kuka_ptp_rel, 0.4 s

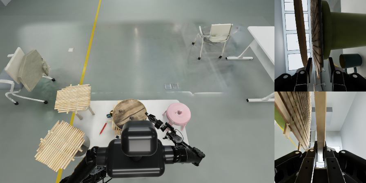R joints 2 -33 49 97 -57 6 23, 360 -105 306, 70 71 0, 0 0 100, 11. L joints 42 30 -33 -114 74 39 -37, 168 145 265, 93 -33 -16, -15 5 -99, 31. Camera -95 5 1431, 52 -3 -85, -2 -100 2

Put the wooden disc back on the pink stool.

R: PTP_REL {A1 -1.15, A2 0.85, A3 1.75, A4 -0.24, A5 -0.98, A6 1.11, A7 -0.47}
R: GRIP(0.0)
L: GRIP(32.3)
